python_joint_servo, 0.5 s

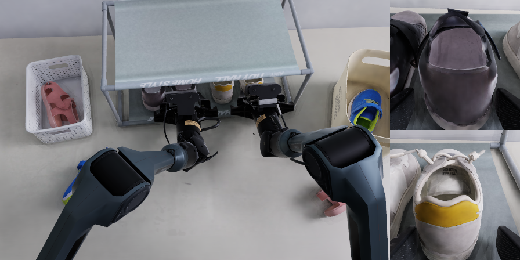R joints 26 134 -61 25 -40 -9, 508 -158 27, 88 6 -47, 7 -100 1, 72. L joints -46 137 -82 -74 -46 41, 493 41 28, 90 10 -43, 11 -99 -2, 79. Camera 9 8 855, 43 0 -90, 0 -100 0
right.servo_j([0.448, 2.340, -1.065, 0.438, -0.700, -0.153])
right.gripper.move(0.072)
left.servo_j([-0.801, 2.395, -1.425, -1.286, -0.794, 0.710])
left.gripper.move(0.079)

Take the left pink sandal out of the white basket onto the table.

right.servo_j([0.512, 2.164, -0.781, 0.431, -0.779, -0.137])
right.gripper.move(0.074)
left.servo_j([-0.908, 2.213, -1.160, -1.311, -0.840, 0.614])
left.gripper.move(0.080)
